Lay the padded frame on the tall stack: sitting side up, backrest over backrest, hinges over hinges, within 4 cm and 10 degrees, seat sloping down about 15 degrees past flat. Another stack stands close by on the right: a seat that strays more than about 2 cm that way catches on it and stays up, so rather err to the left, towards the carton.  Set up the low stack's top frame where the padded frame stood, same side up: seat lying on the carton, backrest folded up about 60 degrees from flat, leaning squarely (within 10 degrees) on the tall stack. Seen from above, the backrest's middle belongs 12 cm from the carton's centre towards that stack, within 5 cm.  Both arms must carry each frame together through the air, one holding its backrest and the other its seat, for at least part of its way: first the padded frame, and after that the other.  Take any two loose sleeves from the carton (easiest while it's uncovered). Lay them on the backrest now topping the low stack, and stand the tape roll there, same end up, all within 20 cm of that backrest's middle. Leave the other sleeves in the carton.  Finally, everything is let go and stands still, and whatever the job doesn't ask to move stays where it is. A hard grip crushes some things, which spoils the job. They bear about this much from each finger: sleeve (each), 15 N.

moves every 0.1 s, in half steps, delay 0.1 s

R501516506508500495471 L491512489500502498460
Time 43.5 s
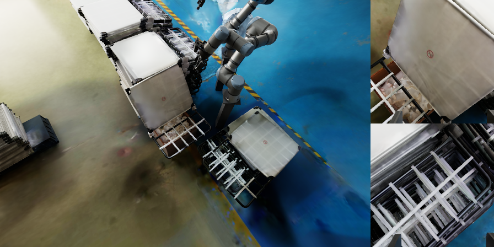C564 R528728651451587502508502600088 L518732478453588504508499600088

R503532510517498489471 L482524478498506498460
R506556523536496481471 L466548457497512494460
R507578531550492474490 L451570438495516492490
R503584538567488472479 L439590420493520489471
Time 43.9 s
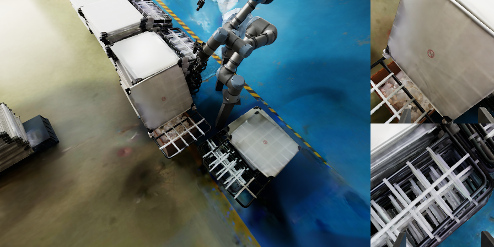C564 R529732652456589510507492599065 L516735475455589505511500599057

R498582544579484471494 L430604408493522487488
R490568543587480473500 L422614401493524487500
R482552541590474478500 L419618395491526487500
R469530530592470484500 L417620395491528487500
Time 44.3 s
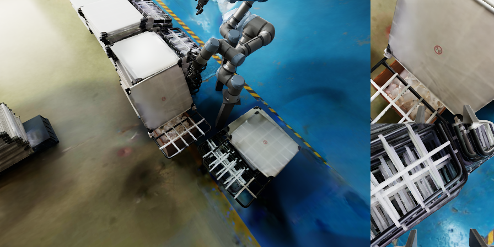C564 R529742658465586536498461592058 L507747463460591506521502598045

R458514519591466488500 L417622393491528487500
R446496501591460494500 L417624393491528485500
R437482487589456496500 L417622391491528485500
R429470466588452502500 L415622390491526485500
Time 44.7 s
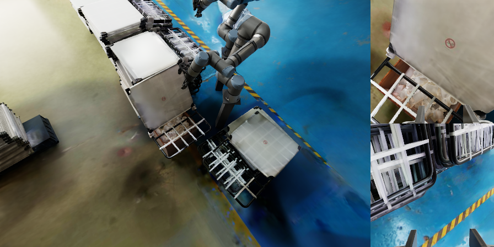C564 R523743660460567563482427565058 L496764449467594507534504594045

R422462447586450503500 L415622390491526487500
R418456425584446507500 L415622390491526487500
R416452404581444511500 L415622392491528487500
R418450381577440513500 L415622392491528487500
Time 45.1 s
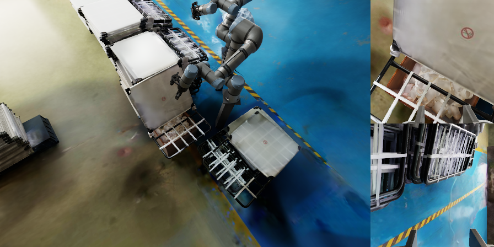C564 R513738652444541572473409531058 L486779436473596507544505590045

R420452361575436514500 L415622392491528485500
R426454337573434516500 L413622392491528485500
R433458320571432518500 L413622392491528485500
R445466301569430518500 L413622392491528485500
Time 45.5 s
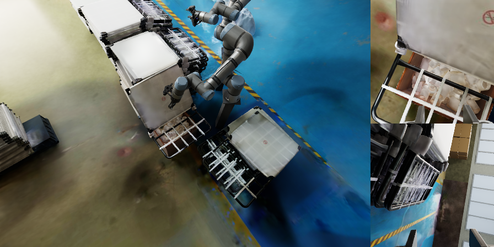C564 R504732634424515563476403494058 L476793423480598507555505584045

R456474285567428520500 L415622392491528487500
R472486269563424519500 L415624392491528487500
R485494258561424519500 L417626395493526487500
R503508253559424517500 L418630397493526487500
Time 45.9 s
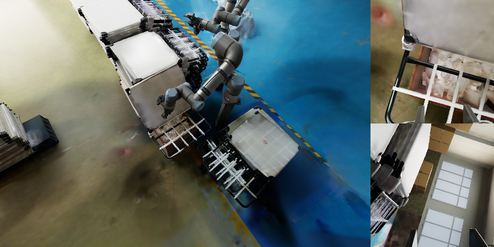C564 R499730611409497542488407467058 L467806411486599505563505577045

R519518249557424517500 L420634399493526487500
R537534252555424515500 L424638405493524487500
R551544253551424514500 L428642408493524487500
R567560261549426512500 L433648416493522489500
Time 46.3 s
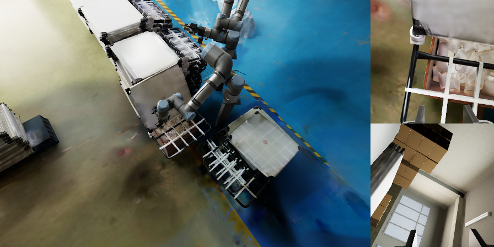C564 R501732582402484509508417445058 L457822399492600504571503570045

R578574268549428512500 L437654420493520489500
R587594279549430508500 L442660429493518491500
R596610291550432506500 L445664433495518492500
R588642319550440502500 L453668444495516494500
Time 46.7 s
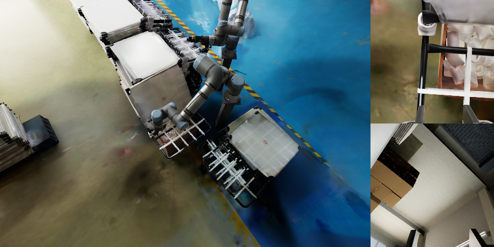C564 R510741554405481476530430435058 L450840390496600501577502564045

R579668346552448498500 L460672450497514494500
R558698381550462496500 L469676461496510496500
R540720407549472494500 L474680470498508496500
R524734430543480494500 L482672480
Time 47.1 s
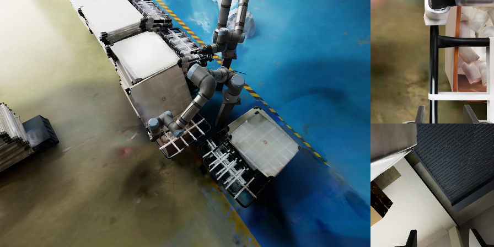C564 R519765534412491453544447428058 L445864384499600500580501560045

R513740443535486493500 L489664487
R499744460522492496500 L493638493
R490746471510496497500 L496614498
R475732492494500499500 L498578500
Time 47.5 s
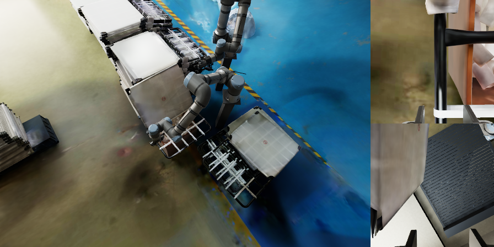C564 R520790528414498449546454425058 L444880382499600500581500559045

R463716509480504502500 L498548500
R460674525471508506500 L498526500
R459634537467510507500 L498514500
R471588534475508506500 L498506500
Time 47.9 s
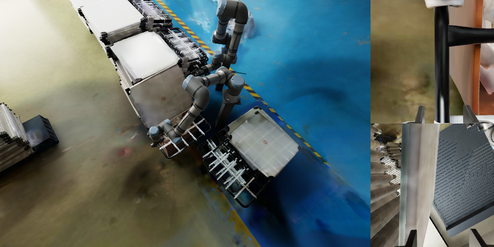C564 R516815529413493451545448428058 L444885382500600500581500559045

R480552526484506505500 L498504500
R490528517490502501500
R495514510
R498506504
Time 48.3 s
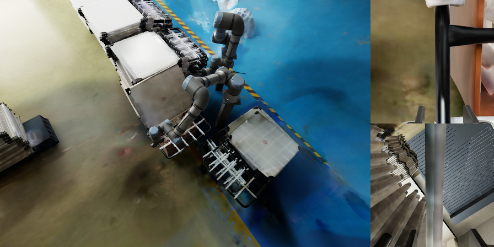C564 R514821532412488453545444431058 L444886382499600500581500559045

R498504502
hold
hold
hold
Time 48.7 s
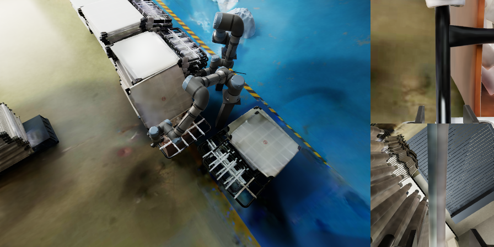C564 R513821532412488453545443431058 L444886382499600500581500559045

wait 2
R490498495 L500506500
R481498490 L500512500
R462496481 L498532500
R446494475500502500500 L496552500
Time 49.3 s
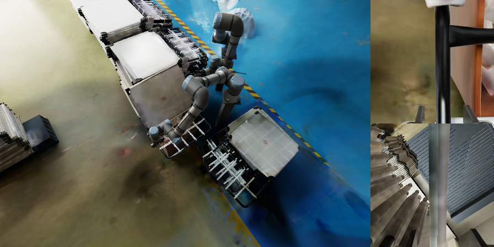C564 R512821532412488453545443431058 L444886382499600500581500559045

R438494471 L496560500
R436492468 L496564500
R442492471 L498558500
R448492473 L498550500
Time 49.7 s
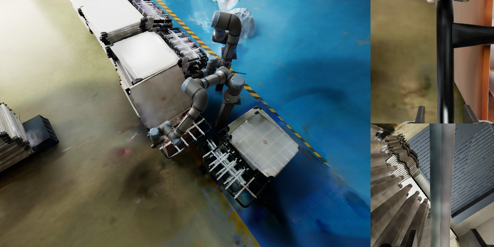C564 R505821528412488454544443431058 L444893382499600500581500559045

R454492476 L498540500
R460494478 L498534500
R471496485 L500524500
R481498490 L500516500
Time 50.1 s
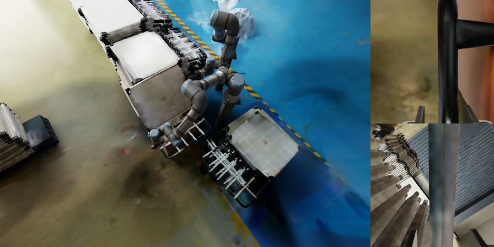C564 R499820525412488454544443431058 L443898382499600500581500559045

R488500495 L500510502
R494500497 L500506500
hold
hold
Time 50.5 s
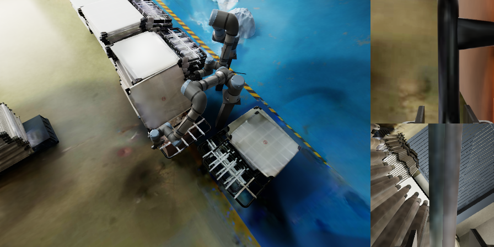C564 R498820525412488454544443431058 L443899382499600500581500559045

hold
hold
R502500500500500500460 L500498500500502500460
R502500500500500500460 L500498500500502500460
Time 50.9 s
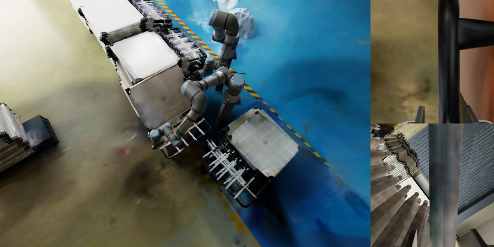C564 R498820525412488454544443431058 L443899382499600500581500559045

R502500500500500500460 L500498500500502500460
hold
R502500500500500500460 L500498500500500500471
R500500500500500500465 L498498498498500500482
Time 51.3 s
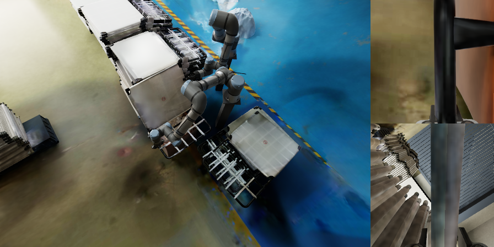C564 R498820525412488454544443431021 L444900383500600500581500558019

R500500500500500500479 L498498498498500500482
R500500500500500500480 L498498498498500500482
R500500500500500502480
R500500500500500502480
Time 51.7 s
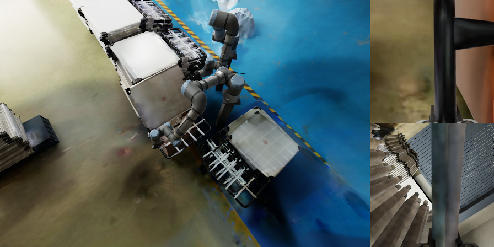C564 R498820525412488454544443431020 L443900383500600500581500558019

R500498500
R498498500
R504486496502500500490 L504488498
R509472493 L510476497
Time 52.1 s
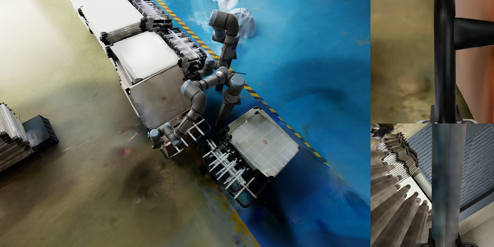C564 R498820524412487454544444431020 L443899383500600499581501558019

R515442487506500501490 L519448494498498498490
R521416484508502501490 L527422492496496498490
R524382482508502501490 L531388493494496496490
R523354484508502501490 L535362495495496494490
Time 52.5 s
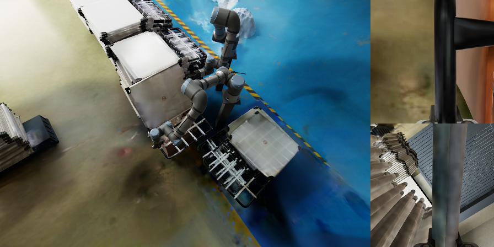C564 R500811523412489454544445429021 L446891381501600497581501559019

R519334488506500501490 L530340499497496494490
R515320491 L524328500498498496490
R502316502 L514320505
R493314509500500498490 L503316510
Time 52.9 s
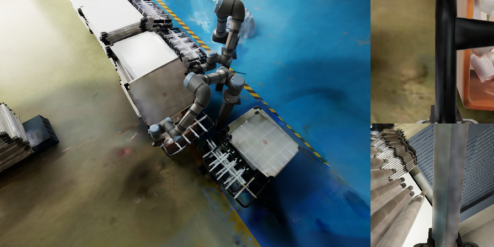C564 R502793522412490454544447428021 L449874381503600496580500560019

R476320528494500496490 L486316521
R460326545491500493490 L473316530504500500490
R444336563487500491490 L461318539
R433342577483500490490 L452318546506502503490
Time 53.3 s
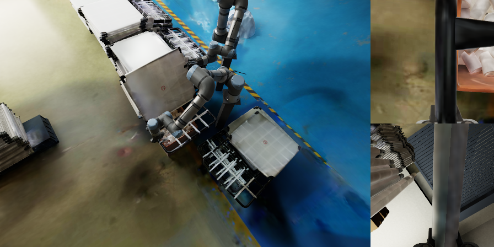C564 R498770526412491454543444429021 L446850384503600497580500560019

R424352592481500488490 L449320552
R417360603477502486490 L447322556
R412370615475500486490 L451326560
R409378625475500484490 L452328564
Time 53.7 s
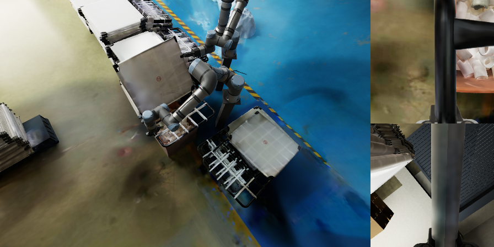C564 R489754537411492455540436434020 L440829390502600498581499559019

R404396632473498484490 L460338567502498502490
R398410638473496482490 L466346569502496502490
R391428643472494480490 L474358570500492502490
R385440645472492480490 L478366570500490500490
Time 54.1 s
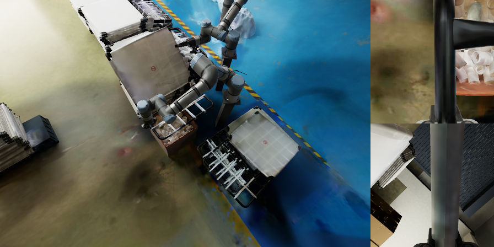C564 R477743553412494454535426442020 L435811399502600499580500560019

R379452644472492480490 L482374571500490500490
R375464644472490478490 L486378569500488500490
R371474642472488478490 L488384569500488500490
R369482641470488475490 L492386572500486500490
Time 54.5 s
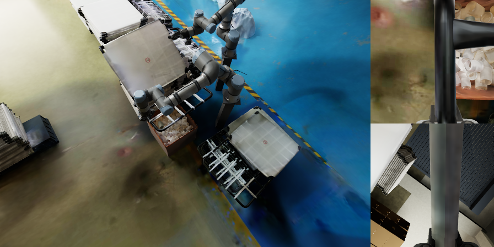C564 R462739569413497450530417453020 L433796407502600499577499564019

R366494639470486475490 L494392572498486500490
R364502639470486473490 L496396574498484500490
R364520635470486473490 L502408574498484498490
R366534631470484473490 L505418577498482498490
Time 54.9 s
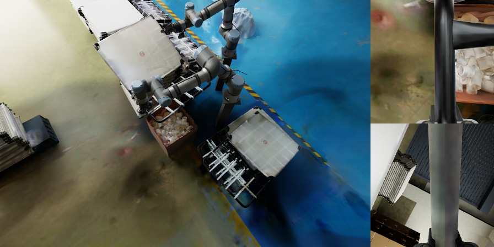C564 R446740585416500445523409465020 L432784416502600498573500569019

R394556633472484472490 L535438583496482496490
R422572634476484472490 L564452592493482493490
R468578634482486472490 L598464599489484489490
R505578631486488475490 L624472601487484485490
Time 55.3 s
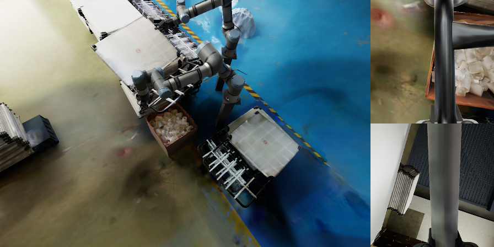C564 R436748600421504439514404476020 L439778427505600496568499574019

R537572628490490477490 L640476602485486483490
R558568625494492477490 L650478603483486483490
R566574626496494478490 L647482607485488483490
R565584628496494476490 L643484609487490485490
